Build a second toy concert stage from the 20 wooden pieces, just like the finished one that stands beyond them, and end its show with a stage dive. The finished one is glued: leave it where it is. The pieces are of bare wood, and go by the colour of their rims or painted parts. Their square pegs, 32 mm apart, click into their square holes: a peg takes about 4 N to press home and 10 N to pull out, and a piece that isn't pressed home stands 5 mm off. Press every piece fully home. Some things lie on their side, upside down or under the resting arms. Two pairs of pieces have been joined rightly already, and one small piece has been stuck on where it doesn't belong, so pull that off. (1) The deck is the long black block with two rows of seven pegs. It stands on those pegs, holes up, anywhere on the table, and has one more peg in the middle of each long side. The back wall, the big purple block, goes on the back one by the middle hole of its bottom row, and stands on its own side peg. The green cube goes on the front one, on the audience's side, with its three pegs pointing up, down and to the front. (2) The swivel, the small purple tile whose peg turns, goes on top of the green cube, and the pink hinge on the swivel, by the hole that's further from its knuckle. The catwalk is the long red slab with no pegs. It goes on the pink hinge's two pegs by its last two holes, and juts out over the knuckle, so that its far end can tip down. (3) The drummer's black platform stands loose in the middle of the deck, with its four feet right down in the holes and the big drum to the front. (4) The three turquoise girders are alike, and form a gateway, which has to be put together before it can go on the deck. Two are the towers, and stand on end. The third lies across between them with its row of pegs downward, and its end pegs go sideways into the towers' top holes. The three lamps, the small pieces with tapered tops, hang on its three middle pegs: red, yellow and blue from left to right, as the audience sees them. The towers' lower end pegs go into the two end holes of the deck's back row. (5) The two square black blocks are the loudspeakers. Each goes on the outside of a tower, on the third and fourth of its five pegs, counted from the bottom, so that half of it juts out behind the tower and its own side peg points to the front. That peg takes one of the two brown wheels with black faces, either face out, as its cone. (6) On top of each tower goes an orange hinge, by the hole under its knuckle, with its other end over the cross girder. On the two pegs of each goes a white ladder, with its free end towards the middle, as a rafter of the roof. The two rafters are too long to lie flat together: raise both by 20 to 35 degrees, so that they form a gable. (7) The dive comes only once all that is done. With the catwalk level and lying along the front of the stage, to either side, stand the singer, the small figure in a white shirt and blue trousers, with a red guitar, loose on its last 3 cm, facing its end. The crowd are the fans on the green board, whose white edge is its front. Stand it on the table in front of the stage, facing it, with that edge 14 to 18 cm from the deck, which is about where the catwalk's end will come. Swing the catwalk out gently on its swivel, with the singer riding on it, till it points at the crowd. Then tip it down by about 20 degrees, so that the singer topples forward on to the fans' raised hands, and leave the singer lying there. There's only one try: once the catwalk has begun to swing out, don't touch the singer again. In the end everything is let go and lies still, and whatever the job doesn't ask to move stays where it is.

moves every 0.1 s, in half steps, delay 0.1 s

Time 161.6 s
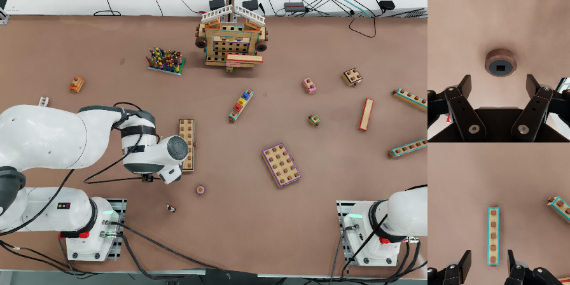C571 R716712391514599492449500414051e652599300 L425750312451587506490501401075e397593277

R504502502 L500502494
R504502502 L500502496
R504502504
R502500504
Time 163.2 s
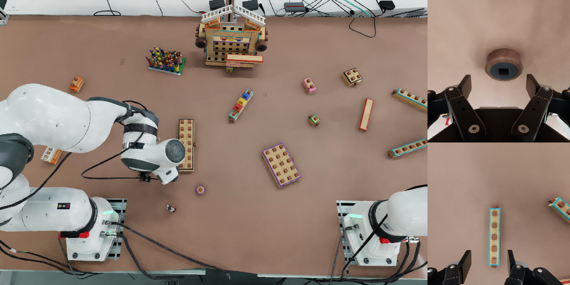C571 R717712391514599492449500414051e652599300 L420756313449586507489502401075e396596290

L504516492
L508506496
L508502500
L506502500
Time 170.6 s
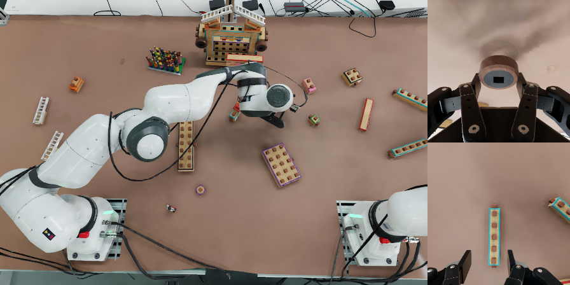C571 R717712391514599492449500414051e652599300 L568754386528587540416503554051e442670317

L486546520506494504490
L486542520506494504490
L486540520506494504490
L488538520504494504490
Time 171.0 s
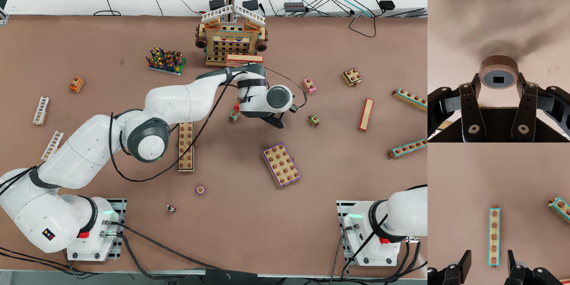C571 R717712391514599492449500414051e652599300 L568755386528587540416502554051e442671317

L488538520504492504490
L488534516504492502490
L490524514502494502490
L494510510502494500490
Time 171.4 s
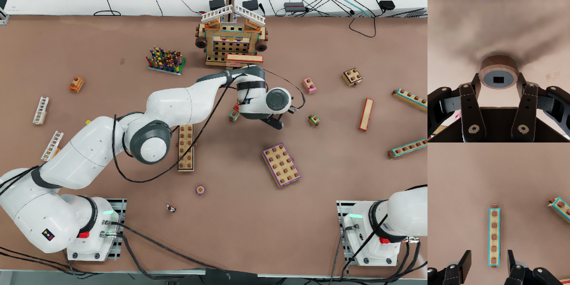C571 R717712391514599492449500414051e652599300 L568759388527587542416500554051e443674316

L492506504
L492506502
L492506500
L492506500
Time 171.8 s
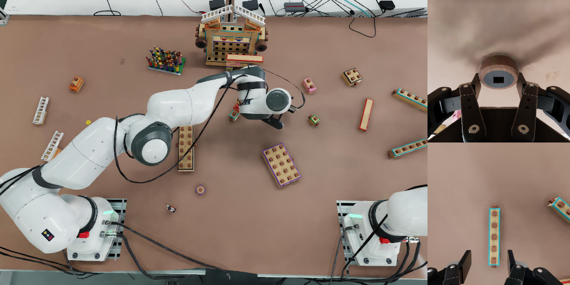C571 R717712391514599492449500414051e652599300 L568759388527586543415501552051e443675316

L492506500
L492506500
L492506500
L492506500
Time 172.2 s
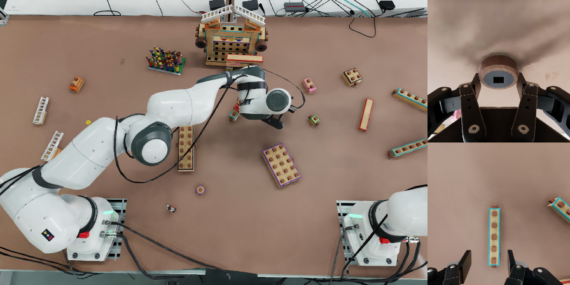C571 R717712391514599491449500414051e652599300 L568759388527586543414501552051e443675316

L492506500
L492506498
L492508498
L494512498
L494512498
L494512498
L494512498
L494512498
L494512498
L494512498
L494512498
L494512498
L494512498
L494512498
L494512498
L494512498
L494512498
L496504498498500502519
L498498498498500502519
L498498498498500502519
L504494498498500500513
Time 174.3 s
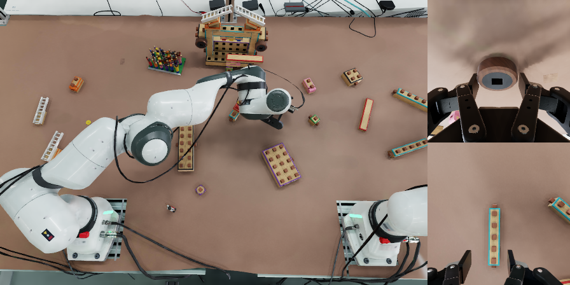C571 R717712391514599491449500414051e652599300 L566760388524587543414499551069e443675316

L512484498
L516478498
L516476498
L516476498
L516478498
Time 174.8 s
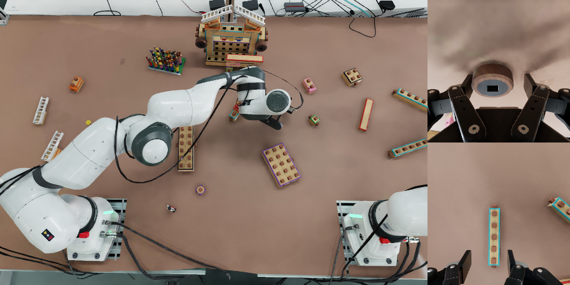C571 R717712391514599491449500414051e652599300 L565761389524587543414499550070e443676316

L516482494
L512486494
L508494494
L502498496
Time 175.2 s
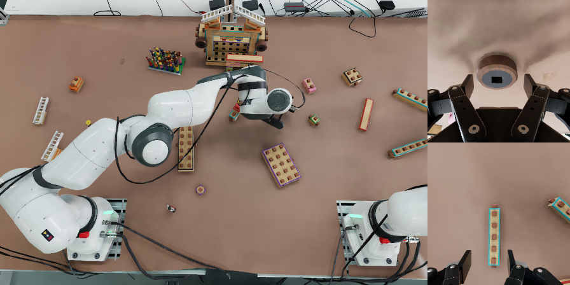C571 R717712391514599491449500414051e652599300 L567758389525586543414500550070e444675315

hold
hold
hold
hold
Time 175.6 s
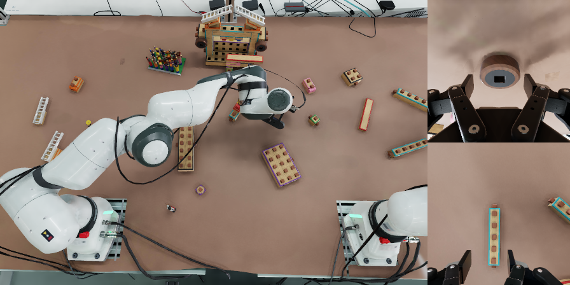C571 R717712391514599491449500414051e652599300 L568758388526587542414501551070e444675315

hold
hold
hold
hold
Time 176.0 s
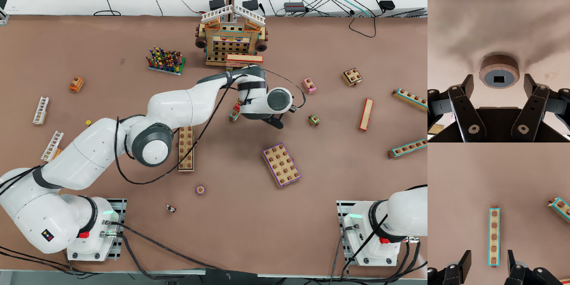C571 R717712391514599491449500414051e652599300 L567758388526587542414501551070e444675315

hold
hold
hold
R480506510498486502537 L490470486
R460510520492472502537 L480440476
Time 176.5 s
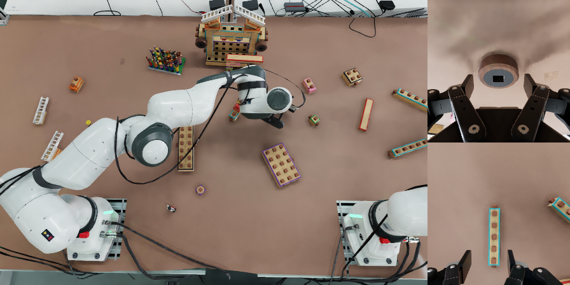C571 R716712391514599491450500414051e652599300 L567758388526587542414501551070e443674316

R436516533486450504536 L464394476
R418522543480434506523 L446360482
R418524551476422506509 L432338487498494502500
R426526553472416506500 L424332489496492502500
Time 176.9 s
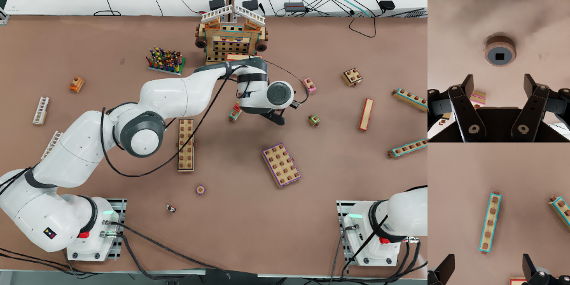C571 R705714394513599489472493404088e650600302 L566743387528586542415502553070e439661319

R440524556470414506500 L418336487494484502500
R450524556470412506500 L420342485492480500500
R456522554470412508500 L410354485490476498500
R458522552470412508500 L400362489488472496500
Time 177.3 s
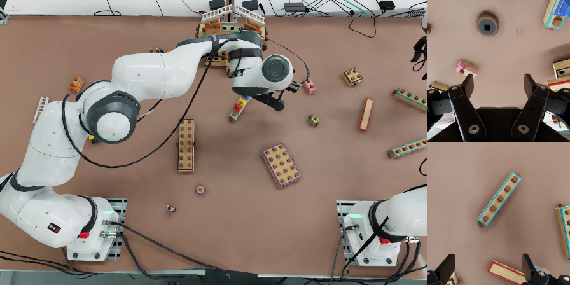C571 R691717400512598483515481403088e647603308 L557717388527587541413505549070e428640322

R460520552470412510500 L370396495486468496500
R460520552470412510500 L344426501486466494500
R460520552470412512500 L324460503486466494500
R458520554470412514500 L316480503486466494500
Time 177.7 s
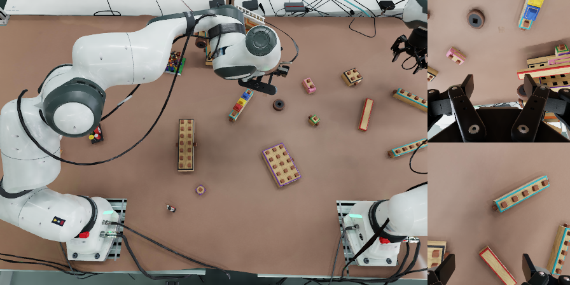C571 R679720406513596474562472427088e645609316 L537699391524590537407511534070e412622320

R458522554470414516500 L314490501488466492500
R458522556470416518500 L318490499488464492500
R458524558470416520500 L320486497490464492500
R458524560470416522500 L324482497490462492500
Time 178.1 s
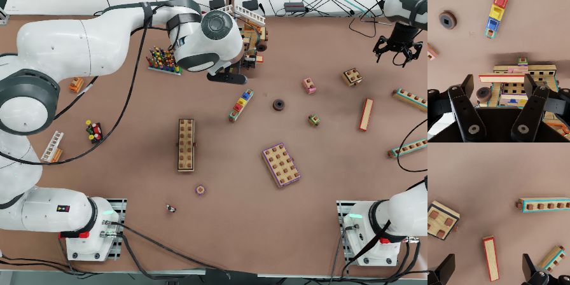C571 R669722410514594468587473459088e644616323 L512699394523592533403517519070e396610316

R456528560470418524500 L326478499492462494500
R456534562472418526500 L328476503492464494500
R456544562472420526500 L330476505494466496500
R458554562472422528500 L330476509494466498500
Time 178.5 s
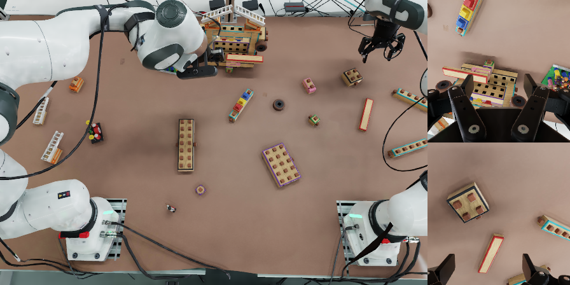C571 R658725416515590460599484503088e641626331 L485698395521593528403523498070e385600304

R470574554476436522500 L340474511496468500500
R492562544486460512500 L384480509500476502500
R504574536490470510500 L380482513502474506500
R516568522494480506500 L374480515502472506500
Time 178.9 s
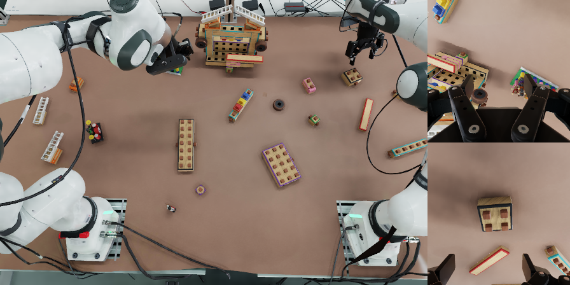C571 R649734421517588455594499534088e639640339 L461696396522595524406527481070e386594287

R520566510496488502500 L354474519500468506500
R524546508498492500500 L338464523498466506500
R524526512 L344460521496468504500
R522512514 L354464517492470500500
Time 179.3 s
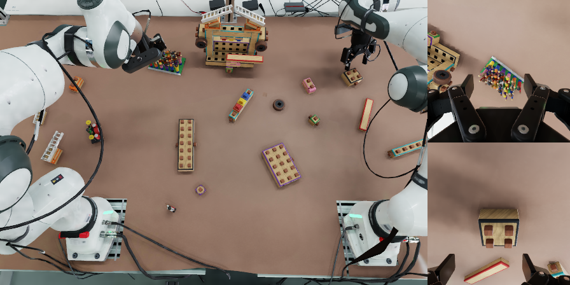C571 R649743420518586453592502539088e639647341 L432695400515596524411524460070e396592275

R522504516 L358470515490470496500
R522504516 L360474515490472496500
R522504516 L358476517490472496500
R518506514 L356476519490474496500
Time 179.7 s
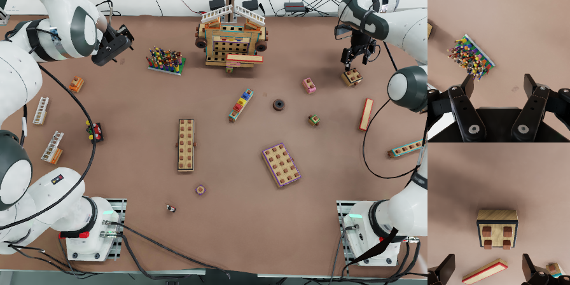C571 R650743421519586453592502540088e639647341 L409693402513597522420523445070e395592274

R514506510 L356476521490474496500
R508508506 L356474525490476498500
R502506504 L354474531490478498500
R498504502 L352476537488478498500
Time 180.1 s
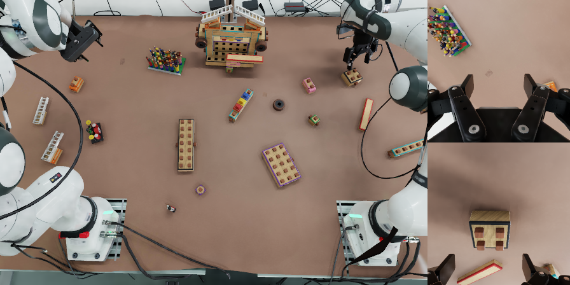C571 R652744422519587454592502540088e640648342 L383692403511597520431522431070e391592276

R496500500 L350480543488478498500
R496498500 L350482547488478496500
R498496498 L352482549488478496500
R500496498 L368484547490480496500
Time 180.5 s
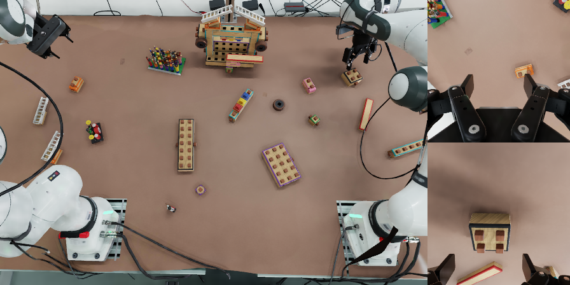C571 R652744423518587455591502540088e640649342 L355689405509598517441519422070e380592282

R500496496 L382484545492482498500
R500498496 L404486541492486500500
R500498496 L418486537494488500500
R500498496 L450486532494492502500
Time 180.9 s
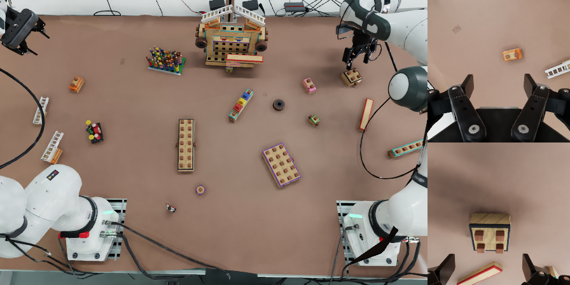C571 R652744423518587455591502541088e640649342 L337689408510598515448518417070e370594287

R500498496 L474488528496496502500
R502498496 L492488524496498504500
R502498496 L498488520496500504500
R502498496 L500490518496500504500
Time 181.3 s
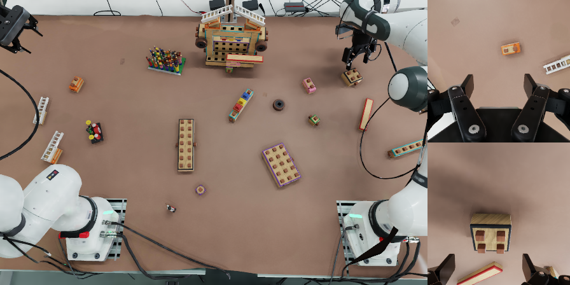C571 R651744423519587455591502541088e640649342 L334689409510598515449519416070e367595289

R502498496 L500490518496500504500
R502498496 L500492518
R502498496 L502496516
R502498496 L500500512
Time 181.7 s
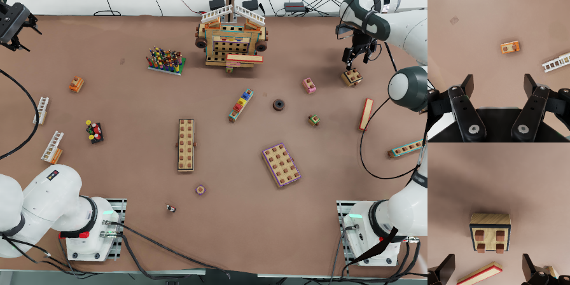C571 R652744423519587455591502541088e640649342 L334687410509599514449516415070e366595289

R500498496 L500502506
hold
hold
L500498496
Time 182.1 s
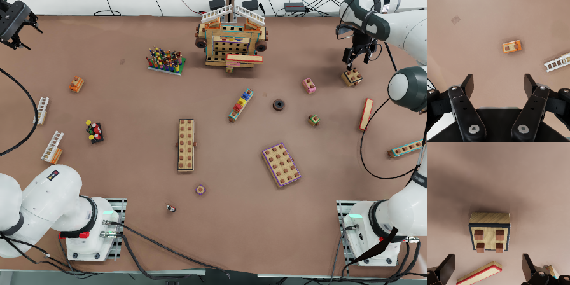C571 R652744423519587454591501541088e640649342 L334688412509599514449516415070e364596291

L500496496
L500496496
L500496496
L500498494
L500498494
L500498494
L500498494
L500498494
L500498496
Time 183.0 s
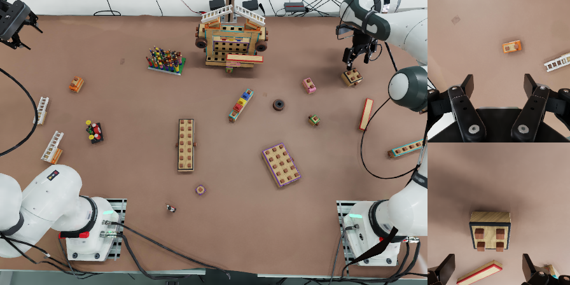C571 R652744422519587454591501541088e640649342 L334687412509599514449516416070e364596291

L500500496
L500502496
L500504496
L500504496
L500504496
hold
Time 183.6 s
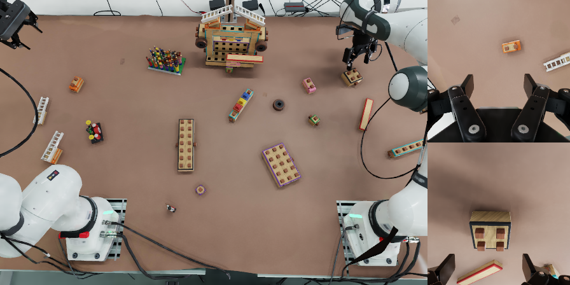C571 R652744422519587454591501541088e640649342 L334687411509599513449516415070e365595290

hold
hold
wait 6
R502516494
R506530486
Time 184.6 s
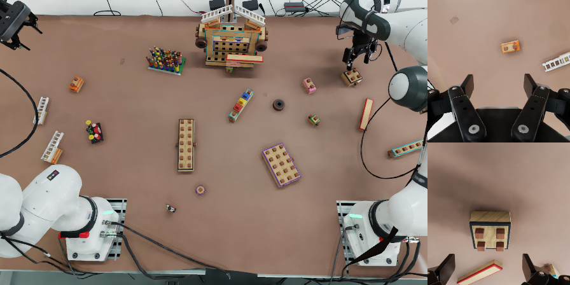C571 R652744422519587454591501541088e640649342 L334687411508599513449516415070e365595290

R510548474
R514556464
R514552462
R512542464
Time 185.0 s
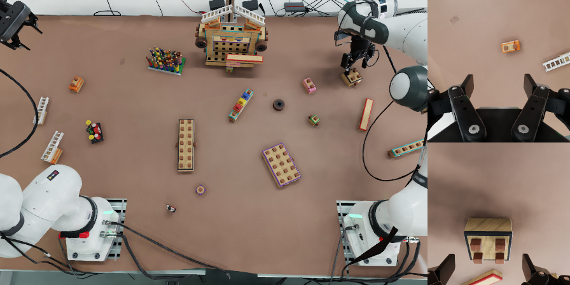C571 R653753419519587455591501541088e641648341 L334687411508599514449516415070e365595290

R510528470
R508518476
R504506484
R502500490
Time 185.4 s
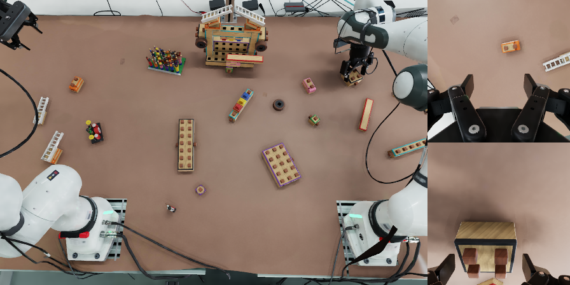C571 R654758416519587454592501540088e642646341 L334687411508599514449516415070e365595290

R502496494
R502494496
R502496498
R502496498
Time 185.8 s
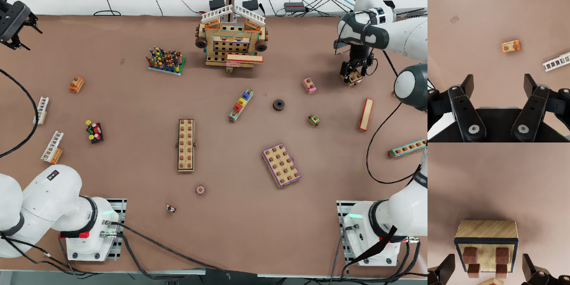C571 R654757415519587454592501540088e642645341 L334687411508599514449516415070e365595290

hold
hold
R500500500500500500460
R498500500500500500460
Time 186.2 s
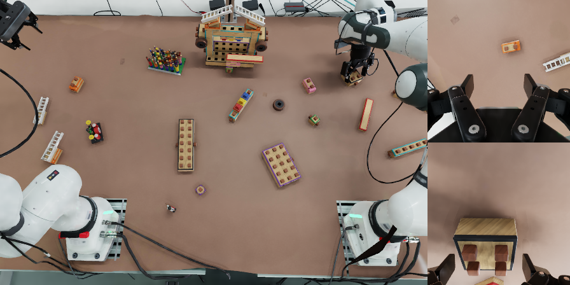C571 R655757415519587454592501540087e642644340 L334687411509599514449516415070e365595290

R498500500500500500460
R498500500500500500460
R498502500500500500460
R498502500500500500460
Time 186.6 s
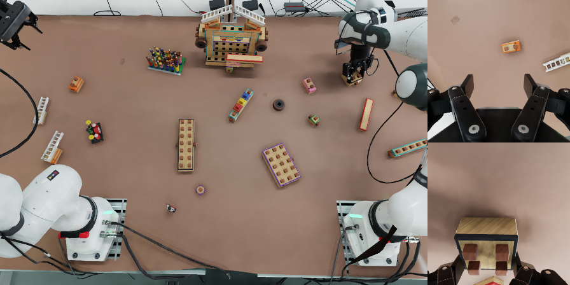C571 R655757415519587454592501540064e642644340 L334687411509599514449516415070e365595290

R498502500500500500460
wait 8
R498470500
R494438500
R474402492494488512490
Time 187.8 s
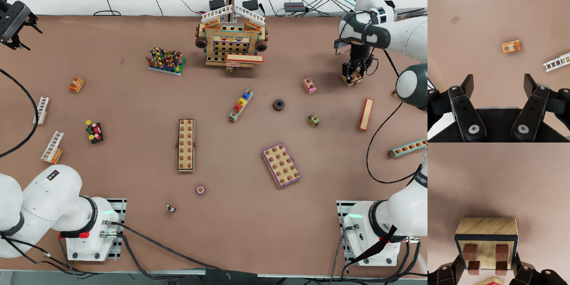C571 R654756416519587455592501540064e642643340 L334687411509599514449516415070e365595290

R458370480488476524490
R430384469484458542490
R410410461480448554490
R396450453477444564490
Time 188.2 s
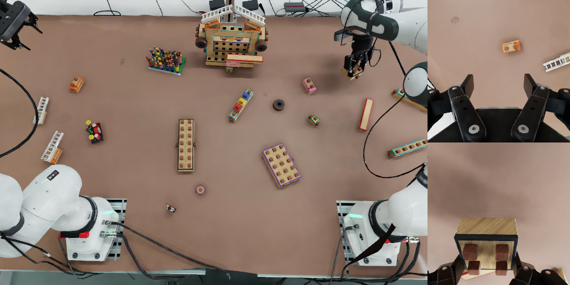C571 R645740414515587453582516555064e642637337 L334687411509599514449516415070e365595290

R390478449477444570490
R390494451479444572490
R394496453481444574490
R396494455483444576490
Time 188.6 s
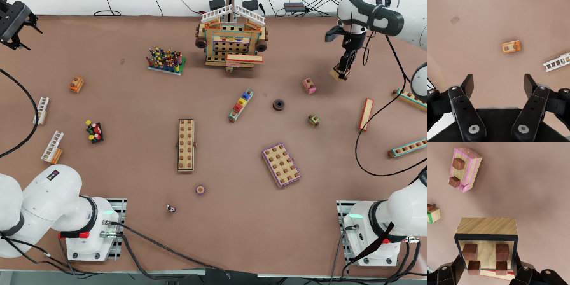C571 R630738408504585447557541571064e642634336 L334687411509599514449516415070e365595290

R396490457485444576490
R396492461489446578490
R396494463491446580490
R396496463493448580490
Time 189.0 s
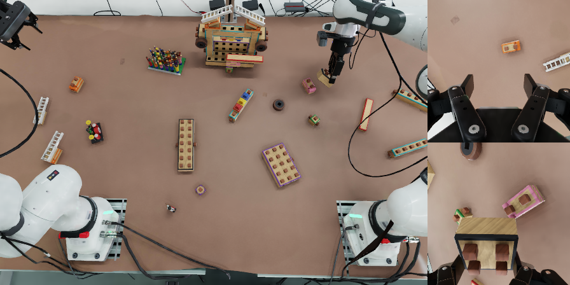C571 R612736401490580441510560580064e644634336 L334687411509599514449516415070e365595290

R396498465495450582490
R392502467497452584490
R390502469499454586490
R384504471501456586490
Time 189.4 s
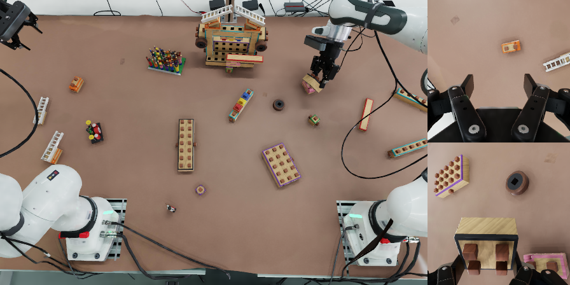C571 R599736395481575436471558576064e645634336 L334687411509599514449516415070e365595290

R380504471503458588490
R376508471505460586490
R372510469507462586490
R390530475507470578490
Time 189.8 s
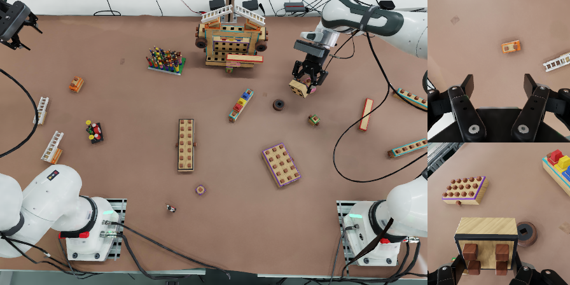C571 R581736389470567432434537565064e646638337 L334687411509599514449516415070e365595290

R408546481505476570490
R440562494502488550490
R462568502498496534490
R480550510496502524490
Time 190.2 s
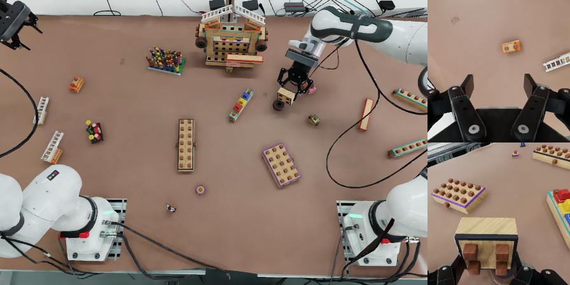C571 R568744383463560429417514555064e647644340 L334687411509599514449516415070e365595290

R488528514496504518490
R494510520498504514490
R496500522500504512490
R496498522500504512490
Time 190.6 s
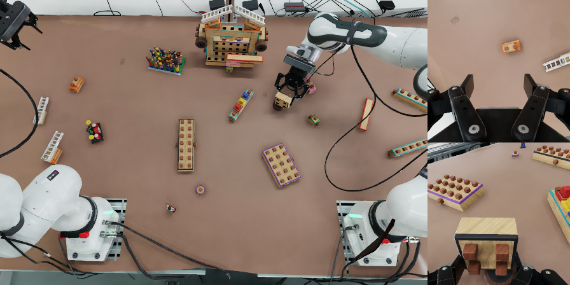C571 R567748383462559429417512555064e647647341 L334687411509599514449516415070e365595290

R496498520498504512490
R494500516498504510490
R496502510496504508490
R498504502
